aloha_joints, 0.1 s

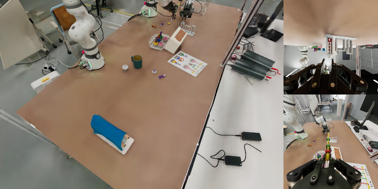R joints 15 -2 19 -120 59 137 -89, 473 -64 366, 7 75 -66, 100 -9 0, 17. L joints 12 26 4 -136 -81 98 -18, 458 398 112, 18 -96 -19, 98 19 -1, 28. Camera 861 -1148 858, -32 50 -81, 86 50 -3
[0.210, 0.455, 0.064, -2.381, -1.405, 1.703, -0.316, 0.32, 0.266, -0.028, 0.334, -2.092, 1.031, 2.384, -1.550, 0.19]

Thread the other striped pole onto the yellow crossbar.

[0.216, 0.473, 0.061, -2.368, -1.411, 1.684, -0.304, 0.32, 0.266, -0.028, 0.334, -2.092, 1.031, 2.384, -1.550, 0.00]
